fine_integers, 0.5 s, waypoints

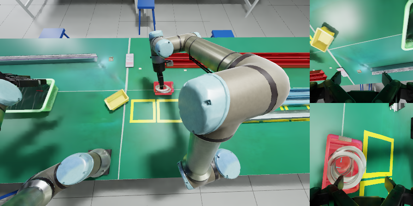R 471 -69 108, -47 -12 -87, -87 -6 48, 87. L 380 524 333, 55 -22 -80, 29 96 -6, 87. Camera 73 -7 771, 38 -2 -93, -3 -100 1
47125,-6939,10829,19821,-18162,-3805,8713,38038,52436,33257,3452,24924,-1925,8736

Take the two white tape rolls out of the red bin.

47471,-10028,11136,19102,-19073,-5403,8737,38042,52421,33257,3438,24918,-1933,8758
